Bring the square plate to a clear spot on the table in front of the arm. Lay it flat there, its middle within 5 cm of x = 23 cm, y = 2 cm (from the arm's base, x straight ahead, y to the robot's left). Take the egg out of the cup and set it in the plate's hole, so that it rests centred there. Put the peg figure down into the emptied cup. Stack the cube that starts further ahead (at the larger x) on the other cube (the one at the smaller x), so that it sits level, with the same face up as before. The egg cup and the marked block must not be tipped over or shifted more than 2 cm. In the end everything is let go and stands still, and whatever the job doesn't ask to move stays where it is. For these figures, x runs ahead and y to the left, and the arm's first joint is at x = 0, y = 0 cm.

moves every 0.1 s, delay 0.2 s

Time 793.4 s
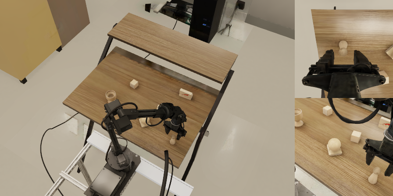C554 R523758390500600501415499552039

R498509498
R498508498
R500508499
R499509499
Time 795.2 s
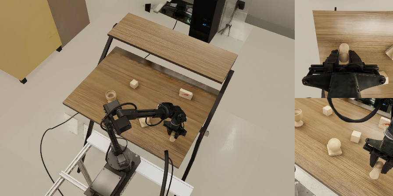C554 R523757390500600500414500552019

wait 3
R494493505
R488487510
R479488515500500501490
R470493519499498502490
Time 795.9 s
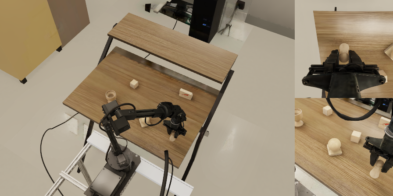C554 R522755390500600500415500552019

R469495517499498502490
R471494519
R470494522499498500490
R469494524
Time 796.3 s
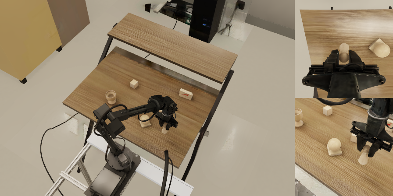C554 R513751397500600500415500553019

R471493525501497499490
R473491526503498499490
R480492520
R477497518500498501490
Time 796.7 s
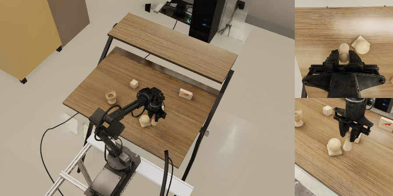C554 R502749406500600500415500553019

R472500521498500502490
R470502522497498502490
R469500522
R468499523
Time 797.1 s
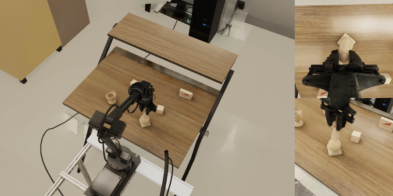C554 R493747414500600501415499553019

R467498523
R478499515
R478500514
R473499519
